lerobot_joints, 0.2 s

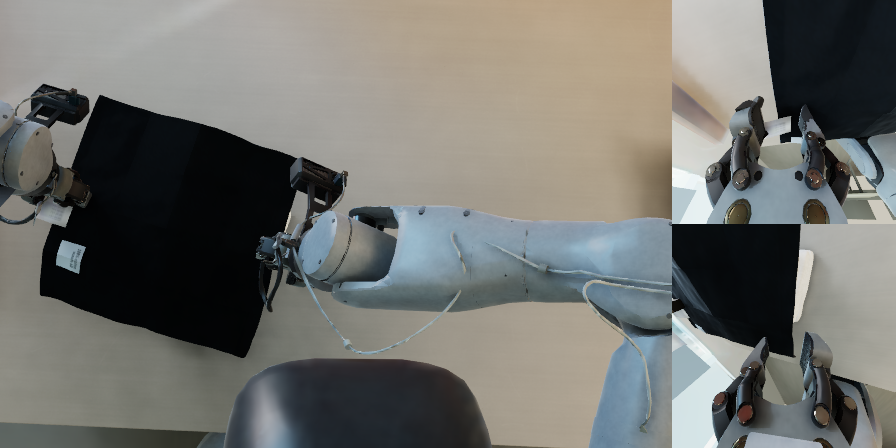R joints 9 -77 -28 -100 100 37 -14, 334 95 132, 10 43 -90, -22 -87 -44, 45. L joints -33 -40 62 -87 -27 3 -48, 410 392 132, 0 0 -100, -24 -97 0, 45. Camera 189 7 1271, 17 1 -99, 5 -100 0
{"right_j1.pos": 9.2, "right_j2.pos": -76.7, "right_j3.pos": -27.6, "right_j4.pos": -99.9, "right_j5.pos": 99.8, "right_j6.pos": 36.8, "right_j7.pos": -14.3, "right_grip.pos": 37, "left_j1.pos": -32.6, "left_j2.pos": -39.8, "left_j3.pos": 62.2, "left_j4.pos": -87.5, "left_j5.pos": -27.3, "left_j6.pos": 3.0, "left_j7.pos": -47.9, "left_grip.pos": 37}

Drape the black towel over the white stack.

{"right_j1.pos": 14.7, "right_j2.pos": -69.6, "right_j3.pos": -25.9, "right_j4.pos": -109.6, "right_j5.pos": 103.3, "right_j6.pos": 39.3, "right_j7.pos": -16.3, "right_grip.pos": 38, "left_j1.pos": -40.7, "left_j2.pos": -36.5, "left_j3.pos": 63.6, "left_j4.pos": -92.0, "left_j5.pos": -26.4, "left_j6.pos": 4.2, "left_j7.pos": -53.0, "left_grip.pos": 38}
